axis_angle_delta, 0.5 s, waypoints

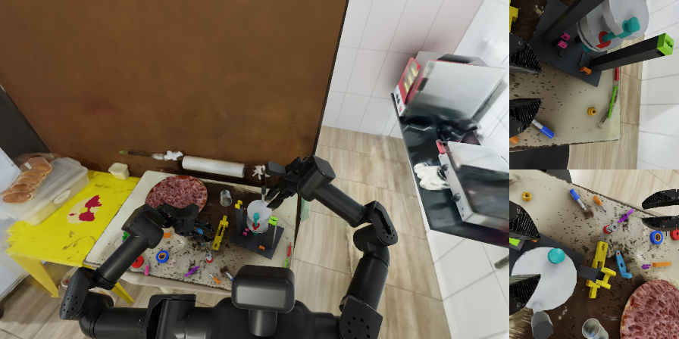R 488 -31 350, -4 49 -87, 100 7 -1, 38. L 371 220 254, 4 -66 -75, -100 2 -7, 28. Camera -121 26 1207, 68 1 -73, 4 -100 2

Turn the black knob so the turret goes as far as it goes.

right position: 5.4 -0.8 2.9; rotation: 0.10 -0.05 -0.99 6.4; gripper: 3.9
left position: 0.0 0.0 0.0; gripper: 2.9
